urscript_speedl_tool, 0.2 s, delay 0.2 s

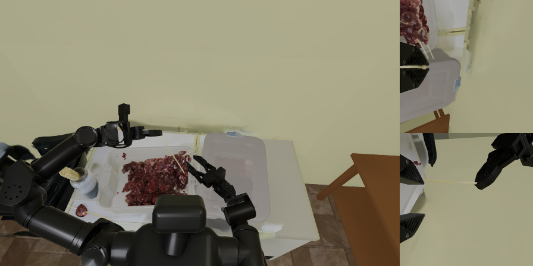R -20 910 545, -71 3 71, 71 -1 71, 44. L -178 809 639, 63 59 50, 76 -59 -27, 3. Camera 1265, 2 78 62, 100 -3 0

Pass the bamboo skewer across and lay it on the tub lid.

speedl(in_tool([-0.002, -0.005, 0.003, 0.01, 0.01, 0.01]), a=5) # right
rq_move(156) # right
speedl(in_tool([-0.003, 0.003, 0.005, -0.02, -0.01, 0.02]), a=5) # left
rq_move(255) # left
